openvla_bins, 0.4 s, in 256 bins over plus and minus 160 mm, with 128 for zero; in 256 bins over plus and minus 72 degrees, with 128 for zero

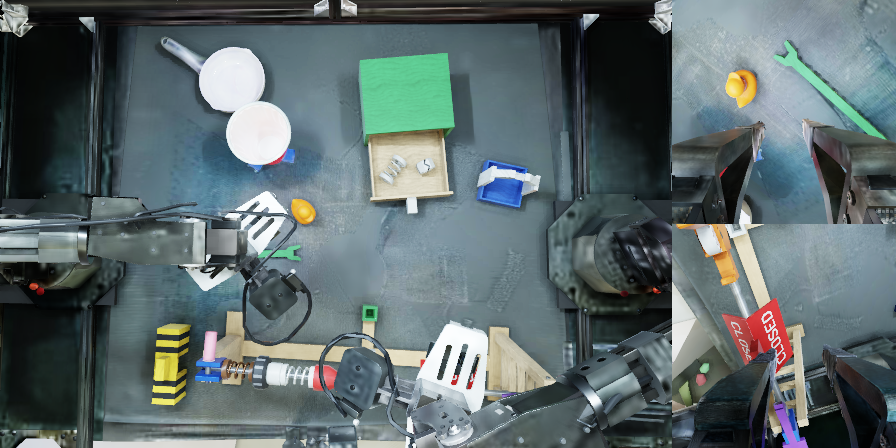R 128 177 575, 10 -1 99, 29 -96 -4, 33. L -117 19 713, 16 2 99, -74 67 11, 28. Camera 846, -2 -7 -100

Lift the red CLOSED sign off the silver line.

138 144 130 121 130 112 130 210 92 138 122 146 63 129
